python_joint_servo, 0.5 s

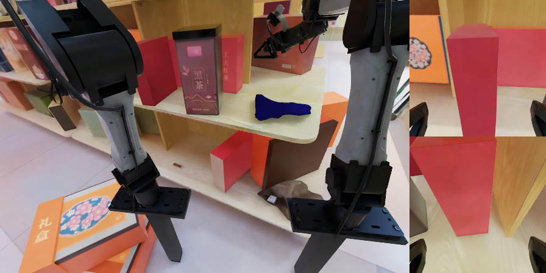R joints 2 112 104 -40 -54 -42, 481 -79 157, 36 82 -44, 91 -41 -2, 98. L joints 53 72 40 24 68 7, 311 387 173, 96 -26 -5, -26 -97 1, 98. Camera -256 -3 319, 78 19 -59, 17 -98 -9
right.servo_j([0.030, 1.959, 1.810, -0.703, -0.944, -0.731])
right.gripper.move(0.098)
left.servo_j([0.929, 1.255, 0.697, 0.414, 1.196, 0.119])
left.gripper.move(0.098)

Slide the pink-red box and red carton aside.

right.servo_j([0.051, 2.028, 1.928, -0.763, -0.995, -0.775])
